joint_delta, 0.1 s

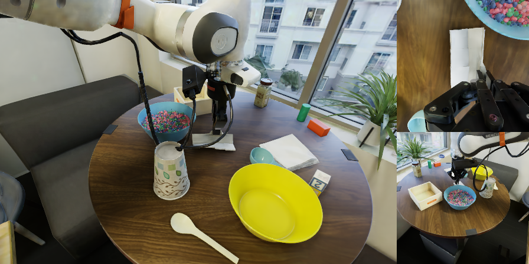R joints -2 32 8 -80 -6 112 40, 708 48 44, -1 0 -100, 57 82 -1, 9. Camera 364 -288 396, 50 62 -61, 79 -61 4

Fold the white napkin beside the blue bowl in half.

R500503500505500498500491
